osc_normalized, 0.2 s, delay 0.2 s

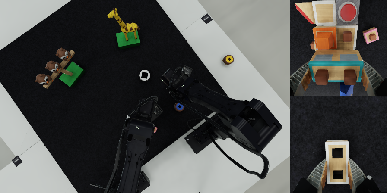R 285 -250 29, 14 -22 -96, -87 -50 -1, 30. L 242 5 124, 2 1 -100, -99 -11 -2, 63. Camera 294 -49 833, 5 -3 -100, -57 -82 0

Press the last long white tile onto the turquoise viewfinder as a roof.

[-0.002, 0.003, -0.002, 0.000, 0.000, 0.000, 0.79, 0.003, 0.000, -0.001, -0.004, 0.002, -0.005, 0.08]
